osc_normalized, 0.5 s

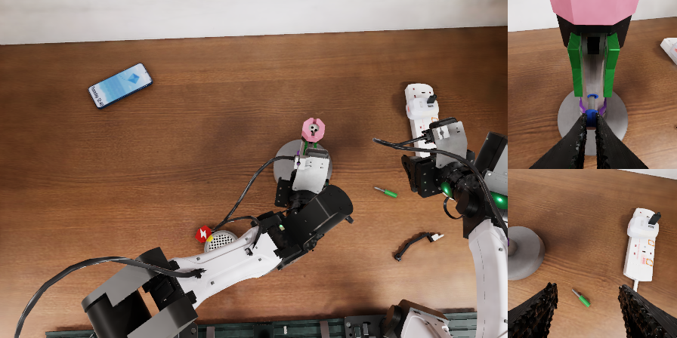R 318 -303 176, 68 16 -71, 23 -97 0, 54. L 319 -83 139, 85 -17 -50, -20 -98 -1, 11. Camera 33 24 906, 35 0 -94, -4 -100 -1

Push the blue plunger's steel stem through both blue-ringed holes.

[0.000, 0.000, 0.000, 0.000, 0.000, 0.000, -0.17, 0.004, -0.009, -0.018, 0.004, 0.002, -0.002, 1.00]
